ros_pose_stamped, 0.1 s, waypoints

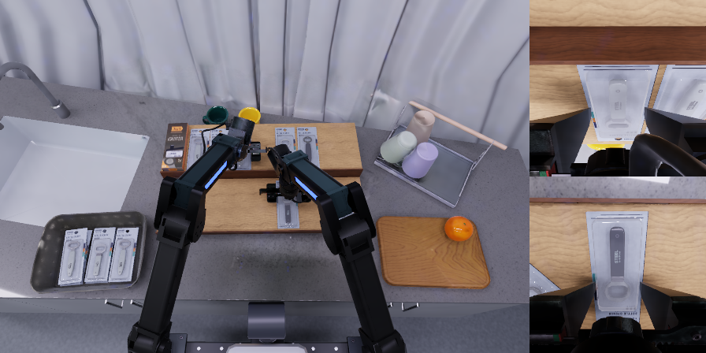R 428 -59 63, 6 1 -100, -3 100 0, 57. L 578 92 105, 50 1 -87, -2 100 0, 57. Camera -5 -6 1035, 47 2 -88, 1 -100 -1
right_pose: {position: {x: 0.4281, y: -0.0589, z: 0.0634}, orientation: {x: -0.016, y: 0.999, z: 0.002, w: 0.028}}
right_gripper: {position: 0.0570}
left_pose: {position: {x: 0.5775, y: 0.0924, z: 0.1047}, orientation: {x: -0.011, y: 0.966, z: 0.004, w: 0.259}}
left_gripper: {position: 0.0574}

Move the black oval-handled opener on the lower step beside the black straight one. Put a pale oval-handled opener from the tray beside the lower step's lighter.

right_pose: {position: {x: 0.4277, y: -0.0651, z: 0.1023}, orientation: {x: -0.015, y: 1.000, z: 0.001, w: 0.027}}
right_gripper: {position: 0.0562}
left_pose: {position: {x: 0.5715, y: 0.0992, z: 0.1428}, orientation: {x: -0.010, y: 0.967, z: 0.001, w: 0.256}}
left_gripper: {position: 0.0571}
